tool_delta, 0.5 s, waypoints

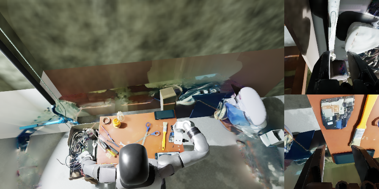R 194 1064 430, 2 97 25, -99 -1 10, 38. L -407 1316 330, -14 90 40, -99 -11 -11, 25. Camera 1165, -2 83 56, 100 2 0

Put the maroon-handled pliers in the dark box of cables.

R500500500500500500501 L427530329484519456501
